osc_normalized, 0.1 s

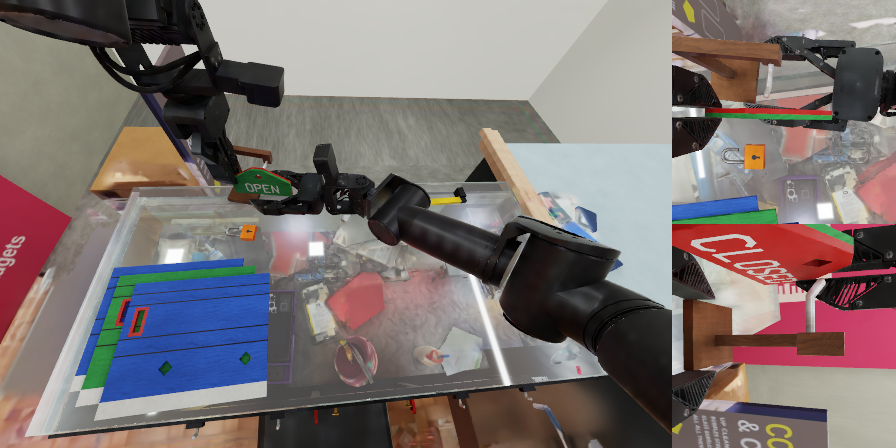R 530 153 188, 23 95 -20, 97 -23 0, 64. L 488 181 289, -1 -2 -100, -99 14 1, 8. Camera 164 26 656, 50 -10 -86, -8 -99 7

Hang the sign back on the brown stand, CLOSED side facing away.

[0.000, 0.000, 0.000, 0.000, 0.000, 0.000, 0.03, 0.015, -0.011, 0.006, 0.013, -0.005, -0.004, 1.00]
